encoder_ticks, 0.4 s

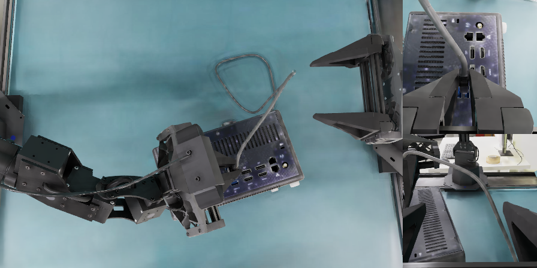R joints 0 -55 69 -1 -14 -1, 2 -181 303, 1 100 2, 100 -1 1, 71. L joints -23 7 9 53 40 -70, -101 -53 245, 23 -79 -56, -96 -29 1, 7. Camera -167 -1 808, 21 -1 -98, -2 -100 0
2044,1421,2832,2035,1889,2037,71,1788,2125,2148,2647,2501,1248,7

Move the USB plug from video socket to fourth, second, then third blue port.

2044,1421,2832,2035,1889,2037,71,1762,2149,2086,2616,2578,1312,0
